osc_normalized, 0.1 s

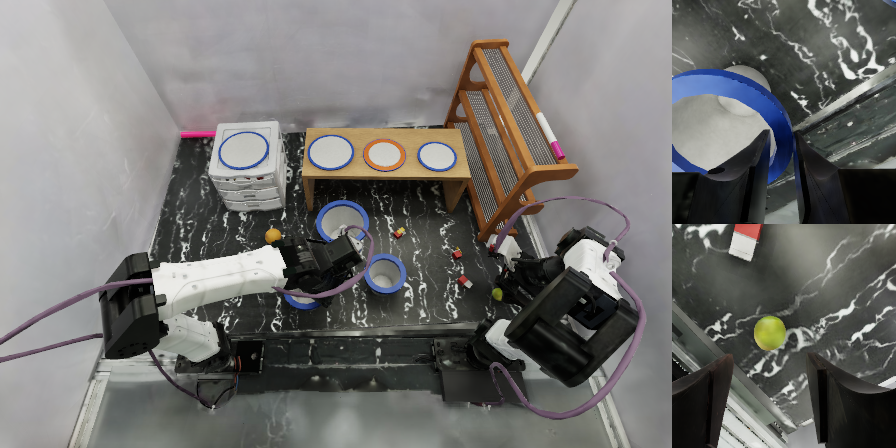R 149 -397 69, 23 36 -90, 84 -54 1, 59. L 124 52 103, 25 -19 -95, -58 -82 1, 14. Camera -122 11 846, 51 2 -86, 0 -100 -2

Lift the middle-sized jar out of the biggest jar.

[0.000, 0.000, 0.000, 0.000, 0.000, 0.000, -0.31, 0.000, 0.000, 0.000, 0.000, 0.000, 0.000, 1.00]
